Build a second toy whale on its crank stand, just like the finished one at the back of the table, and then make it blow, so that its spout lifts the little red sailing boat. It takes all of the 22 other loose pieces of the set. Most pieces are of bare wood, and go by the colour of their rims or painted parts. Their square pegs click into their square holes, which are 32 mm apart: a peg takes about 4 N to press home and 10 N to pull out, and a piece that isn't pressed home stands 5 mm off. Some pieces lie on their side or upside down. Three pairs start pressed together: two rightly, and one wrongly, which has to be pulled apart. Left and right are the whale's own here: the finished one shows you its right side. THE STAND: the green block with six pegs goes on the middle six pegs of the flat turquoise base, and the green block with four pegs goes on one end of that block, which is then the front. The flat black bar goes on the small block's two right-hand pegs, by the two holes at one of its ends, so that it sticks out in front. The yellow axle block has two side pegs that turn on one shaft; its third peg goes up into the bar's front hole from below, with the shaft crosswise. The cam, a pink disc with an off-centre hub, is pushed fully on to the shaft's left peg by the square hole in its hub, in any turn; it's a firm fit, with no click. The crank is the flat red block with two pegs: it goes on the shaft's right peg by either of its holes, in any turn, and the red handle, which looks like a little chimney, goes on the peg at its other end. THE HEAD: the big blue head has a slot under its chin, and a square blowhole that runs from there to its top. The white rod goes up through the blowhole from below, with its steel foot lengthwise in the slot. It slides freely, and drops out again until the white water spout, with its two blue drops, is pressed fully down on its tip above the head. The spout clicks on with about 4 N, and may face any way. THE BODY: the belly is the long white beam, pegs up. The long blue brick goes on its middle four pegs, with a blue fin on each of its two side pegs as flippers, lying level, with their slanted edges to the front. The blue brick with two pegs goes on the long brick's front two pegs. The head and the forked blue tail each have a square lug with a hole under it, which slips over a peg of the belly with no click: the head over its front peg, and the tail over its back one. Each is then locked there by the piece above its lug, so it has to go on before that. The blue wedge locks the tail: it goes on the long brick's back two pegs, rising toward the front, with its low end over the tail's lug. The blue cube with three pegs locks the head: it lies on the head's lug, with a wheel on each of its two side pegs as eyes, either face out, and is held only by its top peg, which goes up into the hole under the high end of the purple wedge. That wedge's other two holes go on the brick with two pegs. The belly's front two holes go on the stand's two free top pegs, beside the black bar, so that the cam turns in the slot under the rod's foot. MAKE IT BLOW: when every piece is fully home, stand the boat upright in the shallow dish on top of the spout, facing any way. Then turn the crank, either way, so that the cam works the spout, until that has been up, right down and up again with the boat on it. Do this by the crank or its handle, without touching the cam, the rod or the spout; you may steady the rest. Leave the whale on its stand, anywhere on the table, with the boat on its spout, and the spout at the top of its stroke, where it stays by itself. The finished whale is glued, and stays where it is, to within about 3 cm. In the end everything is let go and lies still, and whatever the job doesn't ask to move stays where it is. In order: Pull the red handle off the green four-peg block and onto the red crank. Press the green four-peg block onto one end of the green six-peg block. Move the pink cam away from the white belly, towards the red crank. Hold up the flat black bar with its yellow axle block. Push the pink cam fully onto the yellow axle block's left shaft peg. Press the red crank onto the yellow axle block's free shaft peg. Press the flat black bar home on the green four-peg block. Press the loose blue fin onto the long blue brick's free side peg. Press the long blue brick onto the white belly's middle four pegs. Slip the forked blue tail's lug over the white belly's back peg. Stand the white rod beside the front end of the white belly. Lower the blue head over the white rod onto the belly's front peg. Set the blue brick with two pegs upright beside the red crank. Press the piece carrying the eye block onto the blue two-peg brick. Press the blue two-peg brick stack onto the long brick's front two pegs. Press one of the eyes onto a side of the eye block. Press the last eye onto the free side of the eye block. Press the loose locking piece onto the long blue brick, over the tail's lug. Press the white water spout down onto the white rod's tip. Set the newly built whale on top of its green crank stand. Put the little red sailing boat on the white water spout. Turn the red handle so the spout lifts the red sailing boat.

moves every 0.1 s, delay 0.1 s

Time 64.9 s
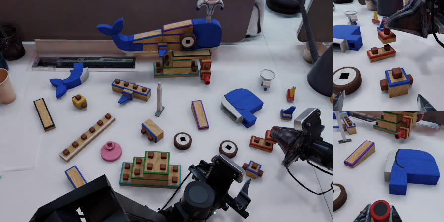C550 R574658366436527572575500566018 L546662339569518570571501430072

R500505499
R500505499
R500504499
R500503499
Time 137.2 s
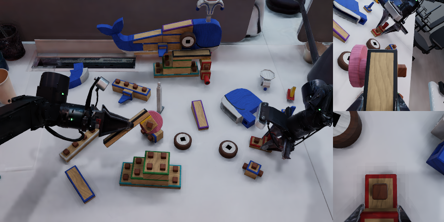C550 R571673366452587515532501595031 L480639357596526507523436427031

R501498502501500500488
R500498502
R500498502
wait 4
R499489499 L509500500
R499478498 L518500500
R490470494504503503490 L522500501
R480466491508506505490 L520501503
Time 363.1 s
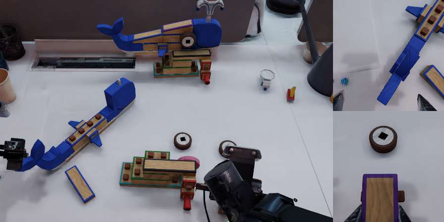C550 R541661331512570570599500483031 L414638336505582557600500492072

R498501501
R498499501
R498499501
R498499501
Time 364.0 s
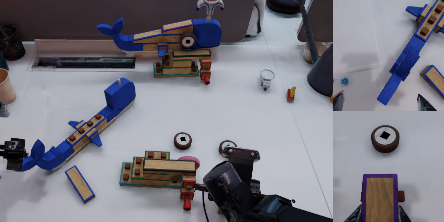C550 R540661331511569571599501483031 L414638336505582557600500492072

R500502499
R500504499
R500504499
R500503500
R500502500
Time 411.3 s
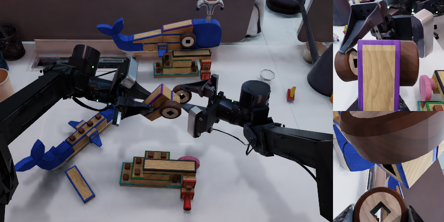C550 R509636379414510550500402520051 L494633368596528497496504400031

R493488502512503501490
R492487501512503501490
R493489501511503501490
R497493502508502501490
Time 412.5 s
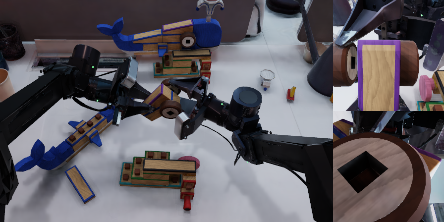C550 R503629377414496551503400498051 L494633368596528497496504400031

R502498504502502500490
R502498504502502500490
R502498504502503500490
R502498503
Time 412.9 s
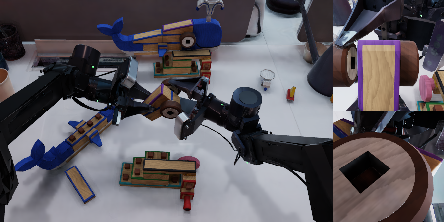C550 R504630377415496552503400497051 L494633368596528497496504400031

R501498502
hold
hold
hold
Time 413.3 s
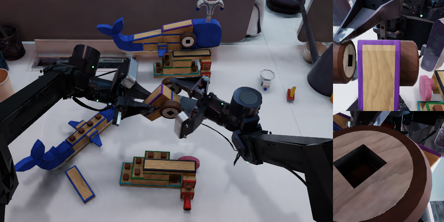C550 R504629378415496553503400496051 L494633368596528497496504400031

R500501497
R500503495501499501490
R499503495
R499500496
R499501496
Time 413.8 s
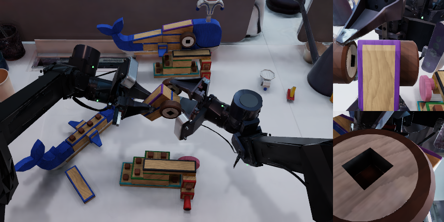C550 R504629377415494553503400494051 L494633368596528497496504400031

R499501496
R499500496
R500499496
R500499495
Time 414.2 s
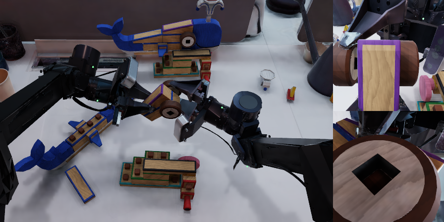C550 R504631376415495553503400495051 L494633368596528497496504400031

R500498494
R500496494
R499495494
R499496494
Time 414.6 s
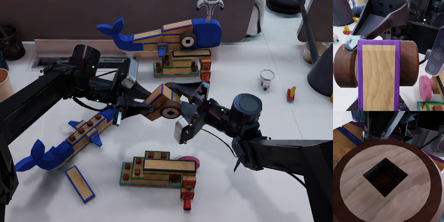C550 R504631375416495554503400496051 L495633368596528497496504400031

R498496495
R498496495
R498496495
R498496495
R498496495
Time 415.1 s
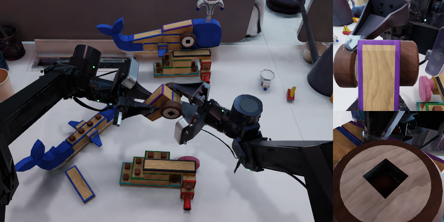C550 R505631375416495554503400495051 L495633367596528497495504400031

R497496496
R497497496
R497498497 L499502501
R498499497 L499502501
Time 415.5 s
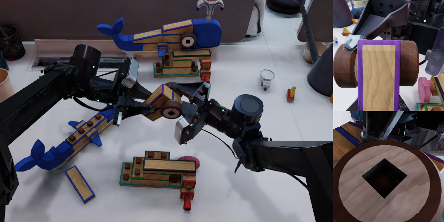C550 R505631375416495554504400496051 L495632367596527496495504400031

R498499497 L500502501
R498499497 L500502501
R498499497 L500502501
R498500498 L499502501
R498500498 L500502501
R498499498 L500502501
R498499498 L500502502
R498499498 L499501502
R498499499 L500501502
R498500499 L500501502
R499500499
R499499499
R499500499
R499500498
R499500498
R499500499
R500501500
R502501502500500500490
R502501504
R501502506 L499502500
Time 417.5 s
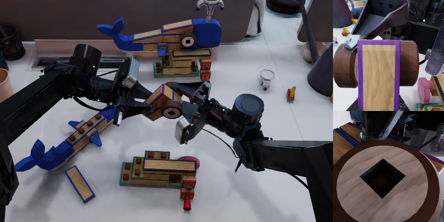C550 R505630375416494553504400495051 L495632367596528496495504400031

R501502509 L499502500
R502504511
R504505513498503500490
R505504515498504500490 L500499498
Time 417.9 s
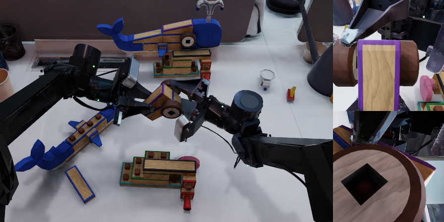C550 R503628376413493550504400494051 L495633368596529498496504400031

R506505516498504500490 L501499497
R508507513497506500490 L501498497
R510507510497507500490 L502498496
R510507509497508500490 L502498497
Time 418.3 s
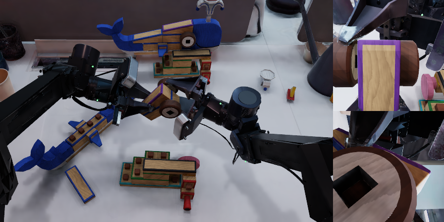C550 R502628376412493547504400493051 L494633368596530498497504400031

R510507509497508500490 L501497497
R510505510498508500490 L501496498
R510505511498508500490 L501496499
R509505511497508500490 L501497499
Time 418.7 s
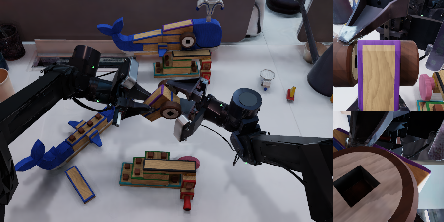C550 R502628375412493547504400493051 L494633368596529497496503400031

R509506511497508500490 L500497500
R509506512497508500490 L500497500
R509506511498507500490 L500498499
R509505511498506500490
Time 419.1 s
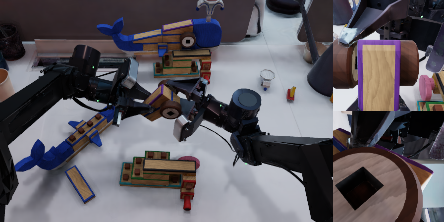C550 R502629376413494549504400494051 L494633368596529497496504400031

R508503509498505500490
R506503507499504500490
R503501504
R501501502
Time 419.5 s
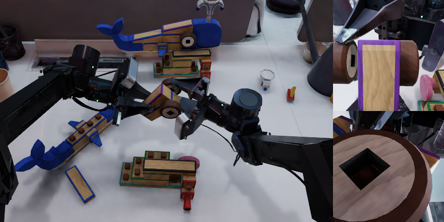C550 R504630378415494553504400495051 L494633368596529498496504400031

hold
hold
hold
hold
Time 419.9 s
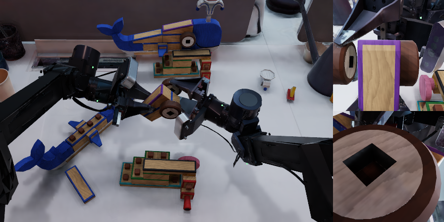C550 R504630378415495553504400496051 L494633368596528497496503400031

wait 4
R500499497
R499499494499500500490
R499500494
R498497494
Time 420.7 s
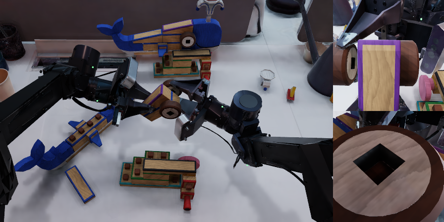C550 R504631377415495553503400496051 L494633368596528497496503400031

R499496495
R499497496
R499496496
R499496495
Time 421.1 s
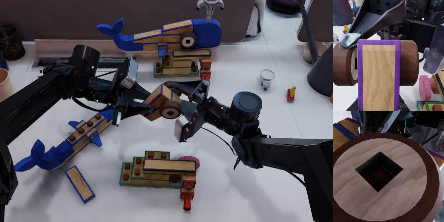C550 R504631376415495553503400497051 L494633368596528497496503400031

R499496494
R499497494
R499497494
R499497494
